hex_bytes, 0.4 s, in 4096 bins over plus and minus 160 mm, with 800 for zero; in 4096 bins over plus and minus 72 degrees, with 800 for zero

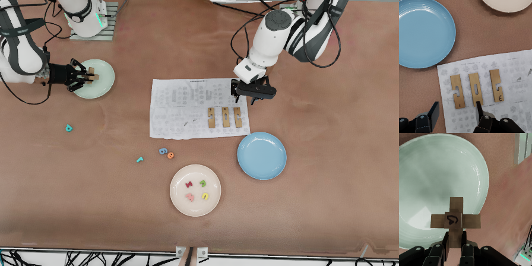R -461 961 567, 60 73 33, 31 -59 74, 20. L 170 885 421, -11 97 -22, -99 -8 12, 57. Camera 1043, 0 95 31, 100 0 0

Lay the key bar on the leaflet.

5CB91F77E87387A7DBFFE83285F79C6E87F68FD5BD
